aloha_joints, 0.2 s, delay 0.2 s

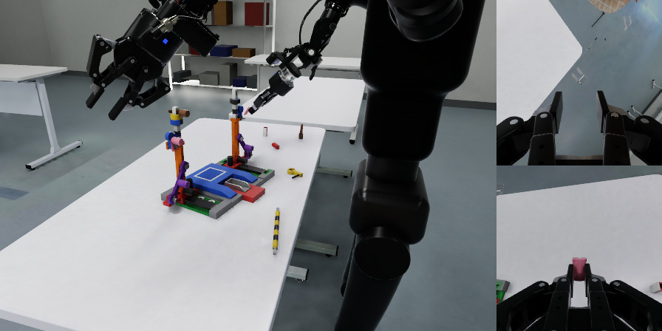R joints 94 -34 -46 99 -37 -26 -26, 470 -245 146, 71 1 -70, -4 -100 -5, 15. L joints -138 40 81 -90 -105 25 -1, 452 472 327, 53 39 -75, 39 67 63, 37. Camera 28 912 470, 34 -85 -40, -93 -37 0
[-2.417, 0.694, 1.422, -1.566, -1.832, 0.441, -0.009, 0.43, 1.647, -0.593, -0.811, 1.737, -0.640, -0.452, -0.454, 0.17]

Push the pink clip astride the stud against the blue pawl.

[-2.417, 0.694, 1.422, -1.566, -1.832, 0.441, -0.009, 0.43, 1.946, -0.693, -0.698, 1.982, -0.381, -0.250, -0.649, 0.00]
